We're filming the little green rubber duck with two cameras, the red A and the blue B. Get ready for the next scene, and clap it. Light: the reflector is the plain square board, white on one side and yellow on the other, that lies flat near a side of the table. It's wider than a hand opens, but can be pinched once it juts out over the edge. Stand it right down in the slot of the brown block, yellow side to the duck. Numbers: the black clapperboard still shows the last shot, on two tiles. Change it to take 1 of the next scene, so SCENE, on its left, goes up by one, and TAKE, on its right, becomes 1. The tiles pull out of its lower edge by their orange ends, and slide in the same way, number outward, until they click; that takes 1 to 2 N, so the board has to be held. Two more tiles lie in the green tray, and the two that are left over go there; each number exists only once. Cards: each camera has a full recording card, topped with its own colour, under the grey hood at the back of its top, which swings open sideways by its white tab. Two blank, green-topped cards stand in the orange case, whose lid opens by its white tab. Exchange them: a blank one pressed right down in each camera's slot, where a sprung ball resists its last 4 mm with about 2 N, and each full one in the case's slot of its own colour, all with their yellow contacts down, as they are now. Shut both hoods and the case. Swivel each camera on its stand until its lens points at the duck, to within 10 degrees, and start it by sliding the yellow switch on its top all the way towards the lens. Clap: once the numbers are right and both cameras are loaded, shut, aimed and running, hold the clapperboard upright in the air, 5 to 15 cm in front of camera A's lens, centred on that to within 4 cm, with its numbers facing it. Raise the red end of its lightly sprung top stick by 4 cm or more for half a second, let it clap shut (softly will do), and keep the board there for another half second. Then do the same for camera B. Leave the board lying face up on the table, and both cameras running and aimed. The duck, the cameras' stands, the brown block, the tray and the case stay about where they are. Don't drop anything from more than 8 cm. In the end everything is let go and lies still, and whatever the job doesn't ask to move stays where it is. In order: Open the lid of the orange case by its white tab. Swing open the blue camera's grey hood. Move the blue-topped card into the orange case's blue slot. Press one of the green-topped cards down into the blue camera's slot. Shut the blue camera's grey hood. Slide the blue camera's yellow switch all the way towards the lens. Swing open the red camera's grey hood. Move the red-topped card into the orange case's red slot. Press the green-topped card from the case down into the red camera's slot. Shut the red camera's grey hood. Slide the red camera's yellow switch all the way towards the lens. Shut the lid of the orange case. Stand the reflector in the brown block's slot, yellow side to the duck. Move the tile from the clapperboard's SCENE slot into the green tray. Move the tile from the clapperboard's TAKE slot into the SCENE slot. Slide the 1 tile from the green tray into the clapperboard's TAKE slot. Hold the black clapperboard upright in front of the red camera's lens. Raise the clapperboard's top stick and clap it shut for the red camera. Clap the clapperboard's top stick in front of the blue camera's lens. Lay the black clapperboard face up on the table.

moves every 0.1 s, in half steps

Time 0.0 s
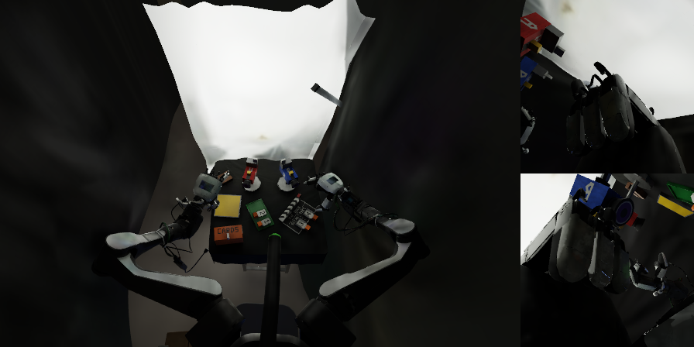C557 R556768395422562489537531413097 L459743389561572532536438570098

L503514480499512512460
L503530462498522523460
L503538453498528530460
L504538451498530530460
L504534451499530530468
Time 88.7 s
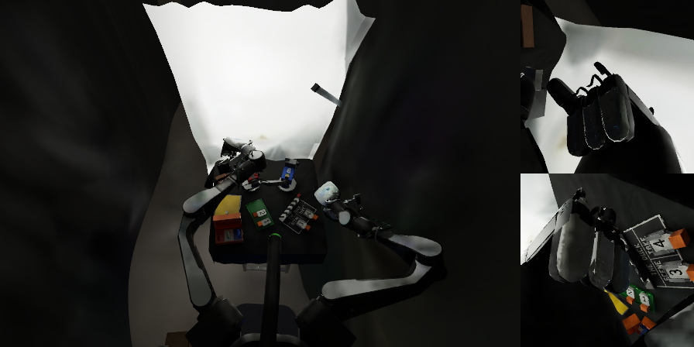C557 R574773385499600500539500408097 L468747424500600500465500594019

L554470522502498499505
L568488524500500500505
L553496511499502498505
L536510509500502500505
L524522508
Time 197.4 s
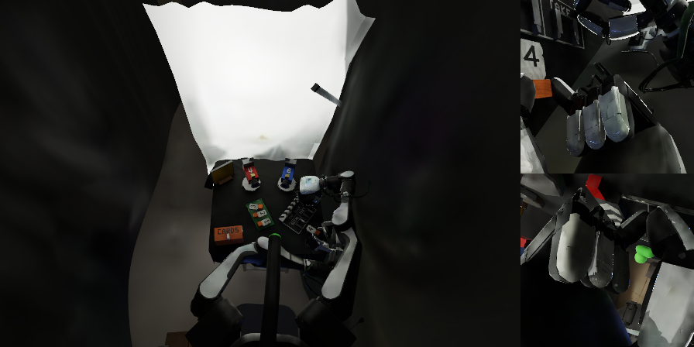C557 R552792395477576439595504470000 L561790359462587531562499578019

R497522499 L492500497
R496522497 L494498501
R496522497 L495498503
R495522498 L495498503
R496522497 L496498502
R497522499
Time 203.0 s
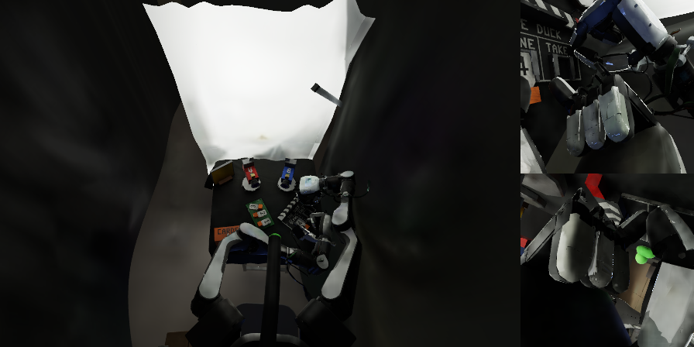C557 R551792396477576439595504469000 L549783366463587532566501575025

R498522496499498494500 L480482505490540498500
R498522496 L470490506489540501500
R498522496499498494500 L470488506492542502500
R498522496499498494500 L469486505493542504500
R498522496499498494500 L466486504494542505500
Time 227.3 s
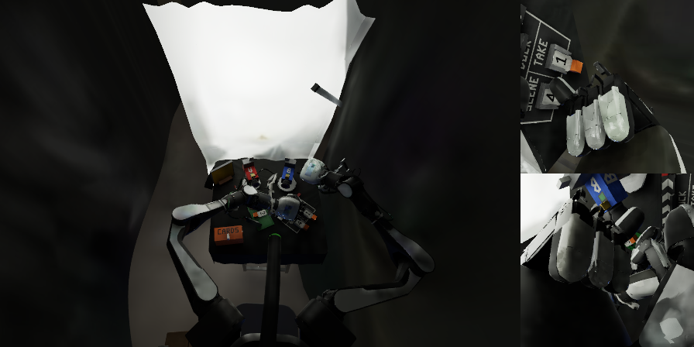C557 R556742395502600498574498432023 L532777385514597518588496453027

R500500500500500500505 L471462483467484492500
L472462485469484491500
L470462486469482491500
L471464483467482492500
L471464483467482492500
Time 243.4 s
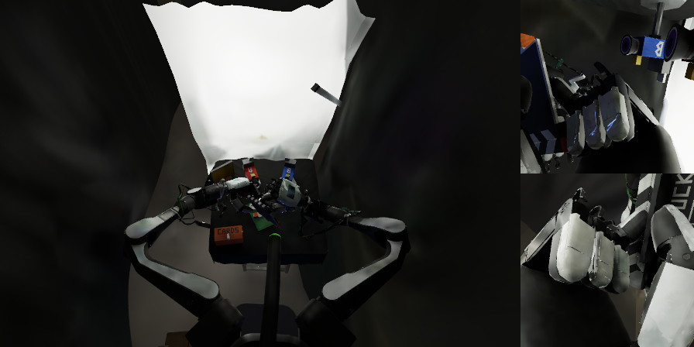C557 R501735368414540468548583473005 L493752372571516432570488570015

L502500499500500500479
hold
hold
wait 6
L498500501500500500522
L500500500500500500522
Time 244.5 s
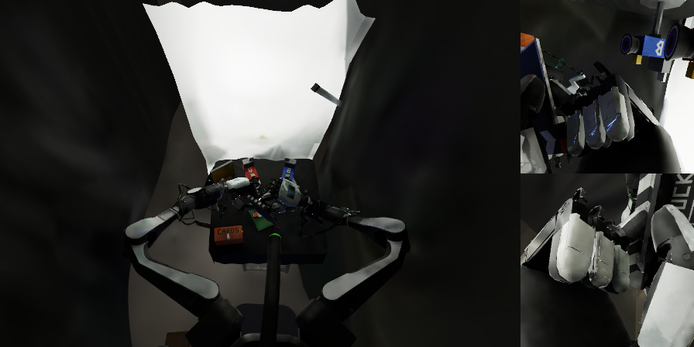C557 R501735368414539468548584473005 L493752372571516432570488570007

L500500500500500500516
L500498500500500500511
L498500501500500500508
L498500501500500500506
L500500500500500500505
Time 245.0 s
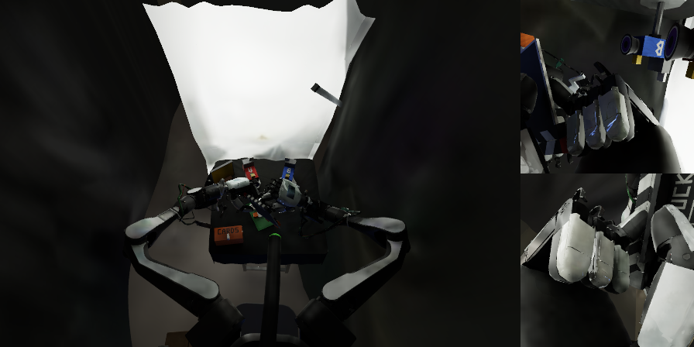C557 R501735368414539468548584473005 L493752372571516432570488570016

L500498500500500500505
L500500500500500500505
L502498499493504495505
L504496498485508488505
L505494497482512482505
L507496496482512482500
L506500499490506489500
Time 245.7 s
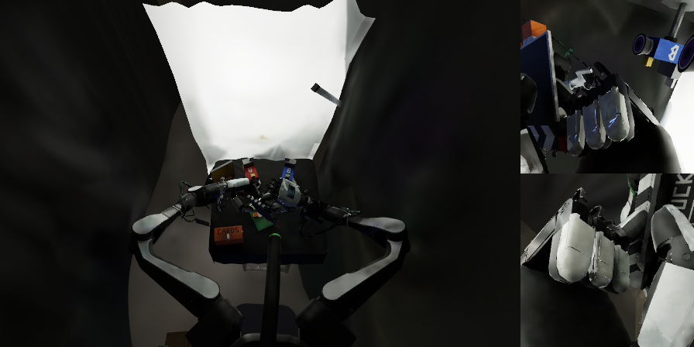C557 R501736369414540468548583473005 L494750371567501426574489566016

L504502500
hold
hold
hold
L501500502500500500482
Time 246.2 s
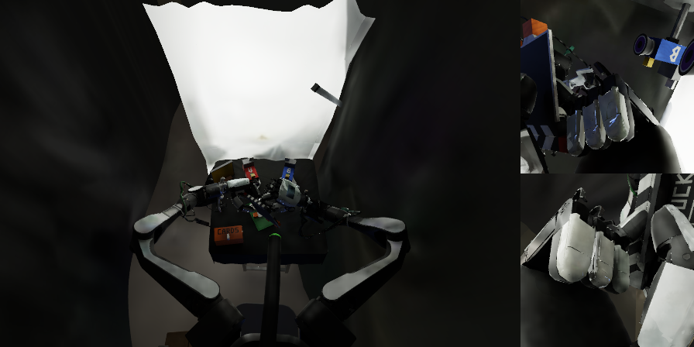C557 R501736369414540469549583473005 L494750371567499426574489566015

L501502502500500500482
L502502499500500500490
L500500500
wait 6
R499500498500500500532
R500500500500500500532
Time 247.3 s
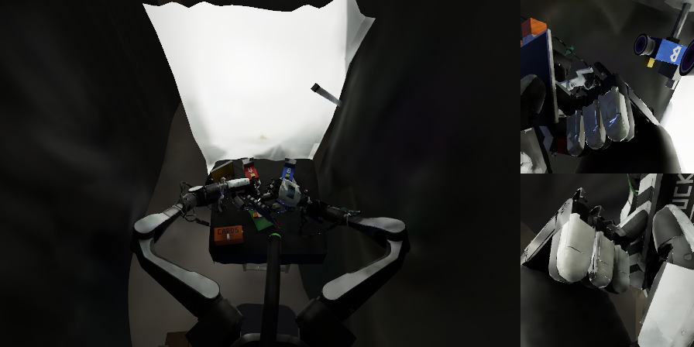C557 R501736369414540468548583473011 L494751371567500425574489566003

R500500500500500500524
R500500500500500500515
R500500500500500500510
R500500500500500500507
R500500500500500500506
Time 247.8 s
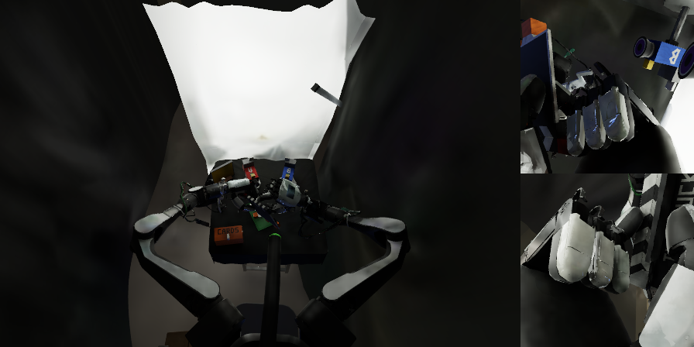C557 R501736369414540468548583473026 L494751371567500425574489566003

R500500500500500500505
R500500500500500500505
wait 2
R513494512
R523490520
R529490526
R522494520
R517494516
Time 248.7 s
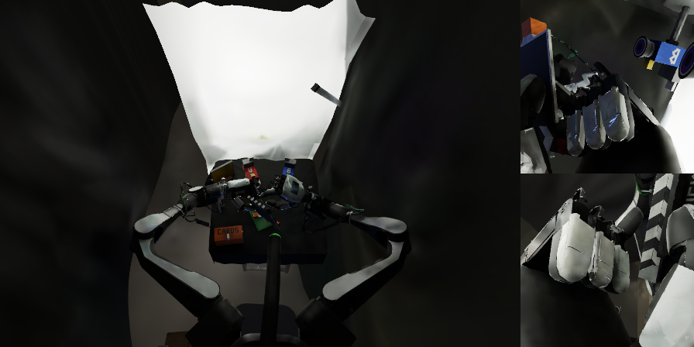C557 R504734372414539468548583472026 L494751371567500425574489566003

R515494512
R516494514
R516496514
R514496511
R514496511
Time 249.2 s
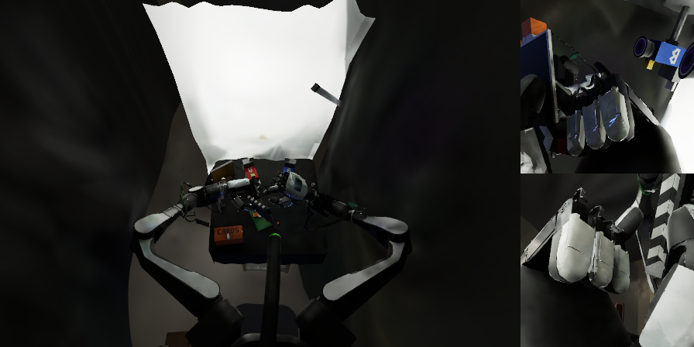C557 R507733374414539468548583472026 L494751371567500425574489566003

R514494511
R509496509
R505498506
hold
hold
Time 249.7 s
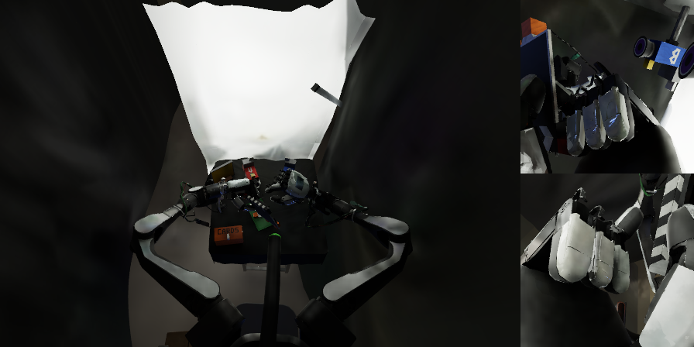C557 R509732376414539468548583472026 L494751371567500425574489566003

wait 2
R496486511495510487500 L499504503496490509500
R494470523492520475500 L496510505490480521500
R494454528490526471500 L494512505489474528500
R498452530488530472500 L490512507492472529500
R496456531486532473500 L488512508494470528500
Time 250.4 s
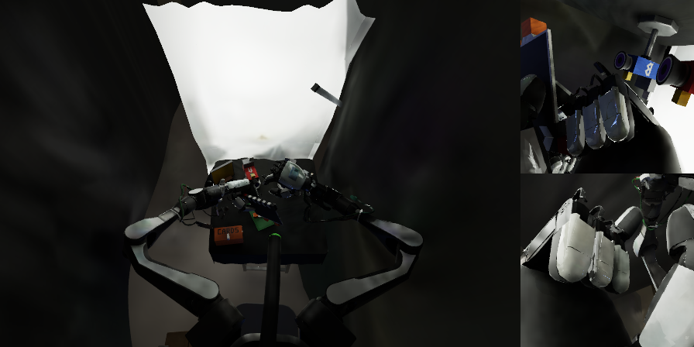C557 R507725381418554479557570457026 L494753372578507438562506579003

R492460533486532473500 L490512507493470526500
R487480527485528474500 L490512507495468525500
R481500521484524472500 L490514507497468526500
R478522509480522470500 L490514507499468525500
R474534497479520468500 L490514507501468524500
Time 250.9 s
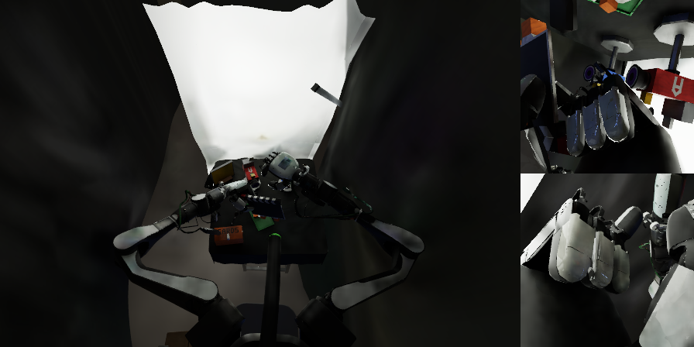C557 R505725388429570488558547434026 L492756375589522460536520591003

R475536490480518470500 L490512507500466522500
R478536487482518469500 L490514507503466523500
R480536488485518467500 L488518508509470527500
R478536487485518467500 L490516507507468523500
R477536485485518467500 L493514508509468522500
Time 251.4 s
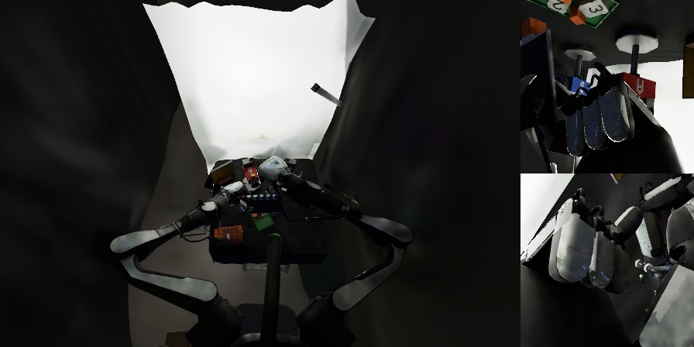C557 R503734387447584487553521418027 L489759377592537488504521598003

R477534485487518466500 L493514508509468522500
R478520489494510479500 L499508503507482514500
R478518489495508480500 L501506502508486512500
R486520494495512480500 L498508505509482513500
R491522496494514479500 L496512505508482516500
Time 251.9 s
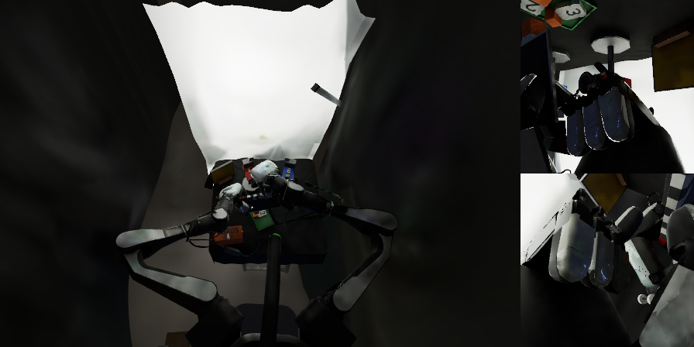C557 R501739385462592487545505411027 L488761378588547507484515597003

R487514493497506486500 L501508502505490511500
R486512494498506487500 L501506502506492508500
R491514496498510487500 L497506504509488509500
R491516496496510484500 L496508505510486511500
R490518494496510484500 L497508504508486512500
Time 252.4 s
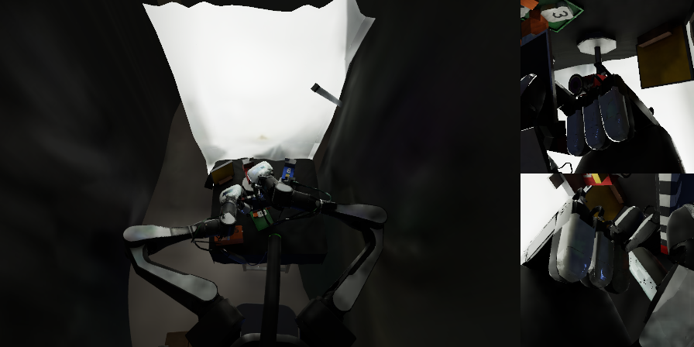C557 R499742385471595488537499407027 L488763379583552519472510596003

R490514494498508487500 L499506503507492510500
R492510493498502492500 L500502500505496504500
R493504495
R496502497
hold
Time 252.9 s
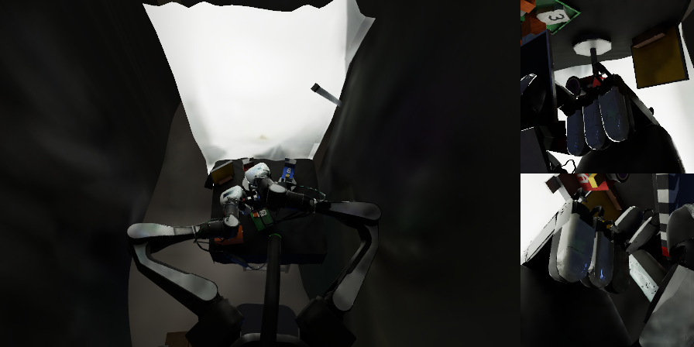C557 R498743385475596488535497406027 L488764379581554522469508595003

hold
hold
hold
hold
hold
R496514502501502502500
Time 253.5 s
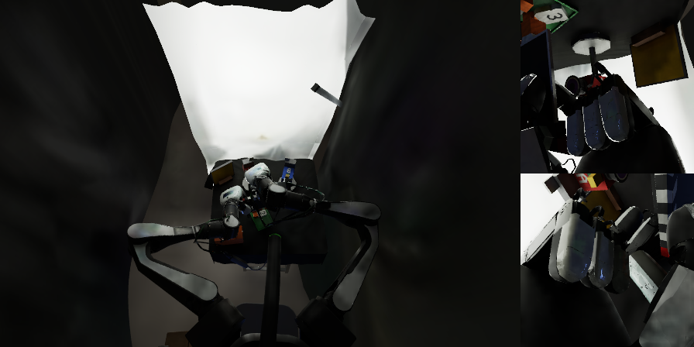C557 R498743384475596488535497406027 L488764379581554522469507595003

R494526505501504502500
R495524503
R495520503
R495518503
R496518502
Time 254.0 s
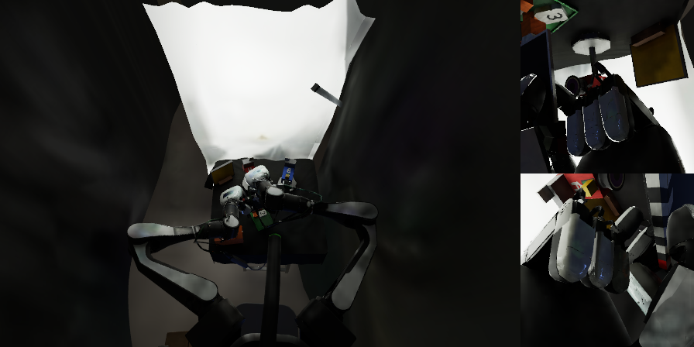C557 R497749385475596488533497406027 L488764379581554522469507595003

R497512499
R497512499
R498512501
R497516499
R497514499
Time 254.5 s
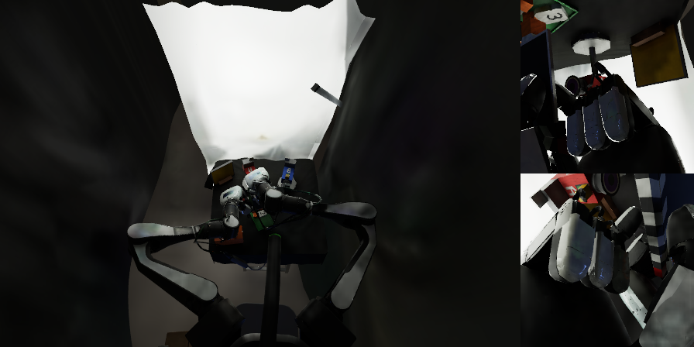C557 R497752385475596488533497406027 L488764379581554522469507595003

R497508499
hold
hold
hold
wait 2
R500496500500502500479
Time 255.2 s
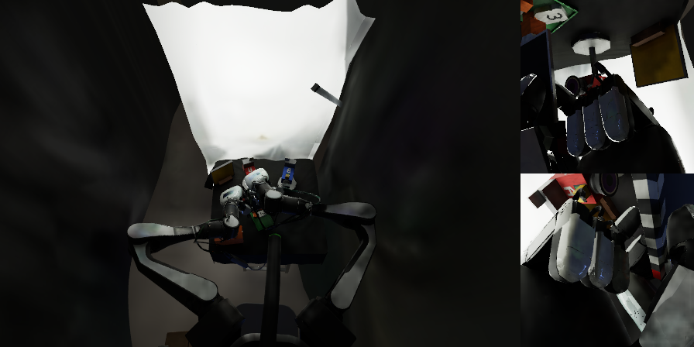C557 R497753385475596488533497406026 L488764379581554522469507595003

R500492500500502500479
R500494500500500500486
hold
hold
R503496501
R503496501
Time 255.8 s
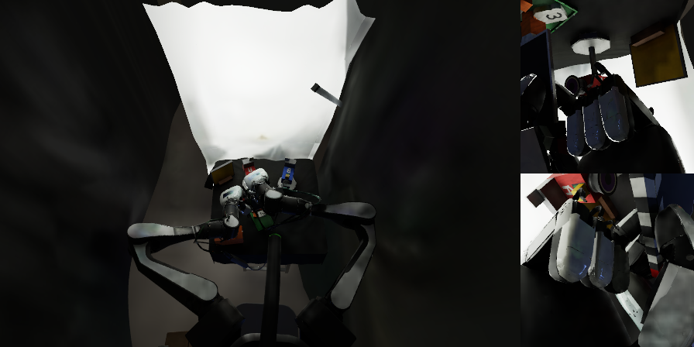C557 R497753385475596488533496406010 L487764379581554523469507595003

hold
hold
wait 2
R501490502494502514500
R502480504489502528500
R508472507487502536500
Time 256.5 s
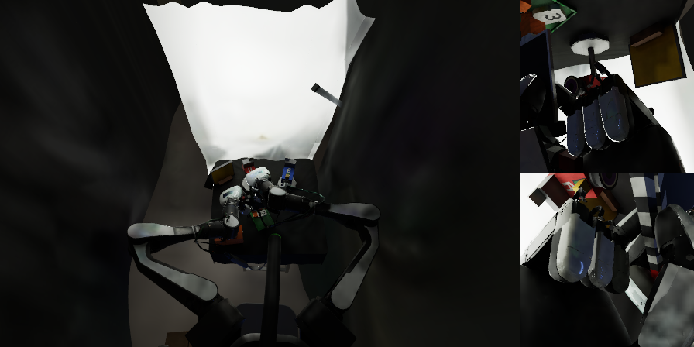C557 R497750385465592483533495406010 L487763379581554523469506595003

R512470505488502538500
R513468507489504539500
R513466507490504539500 L497504499
R508472507495502525500 L496508497
R504478507500500513500 L494510496
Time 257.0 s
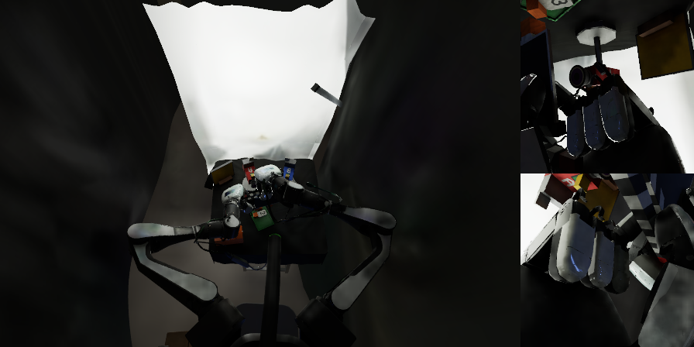C557 R499747385445580476532493405010 L490761380583551523471504596003

R499482507503500505500 L489514496496498505500
R497482508505500504500 L487514496496498505500
R495484507505500504500 L487514496496498505500
R495484507505498504500 L487514496496498505500
R496486506 L488516495494498505500
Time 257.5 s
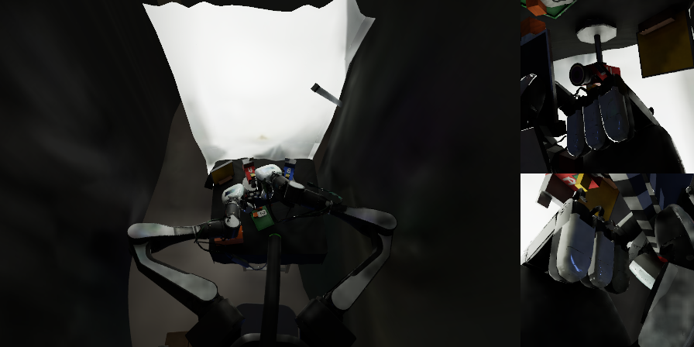C557 R499746385444579476532494405010 L490760380583550523471503596003

R495488503 L489518492494498505500
R495492503 L487520491494498505500
R496494502 L487520491492498506500
R496496500 L486522489492498506500
R497496499 L486522489492498506500
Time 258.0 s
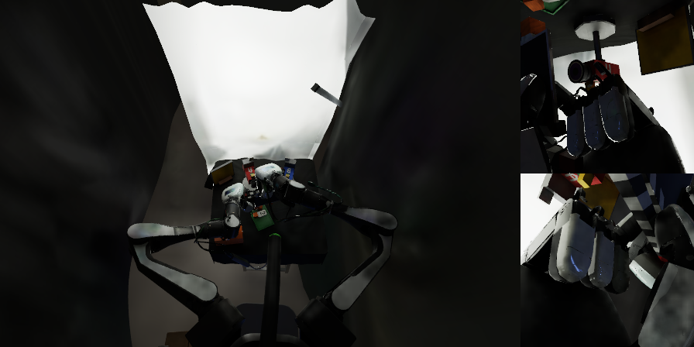C557 R499745385444579476532495405010 L490759381583550524471502596003

R497498499 L486524489491498505500
L487524488491498505500
L487524488492498506500
L486524489490498507500
L487524488490498507500
R495510498504500487500 L487524488490498507500
